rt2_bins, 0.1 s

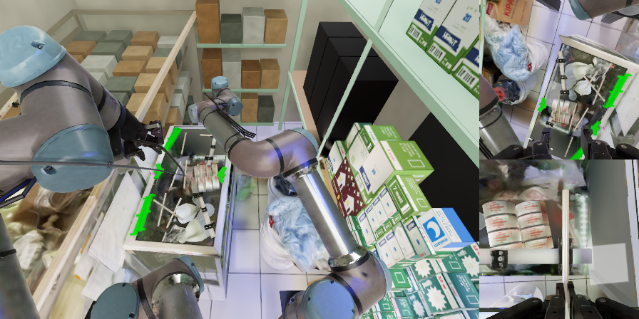R 828 34 33, 0 0 -100, 100 -9 0, 6. L 279 172 483, 37 -13 -92, -24 94 -24, 36. Camera -110 -31 894, 66 -2 -75, -2 -100 1

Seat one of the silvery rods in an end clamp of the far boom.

0 128 128 128 128 128 128 243 128 128 128 128 128 128 150
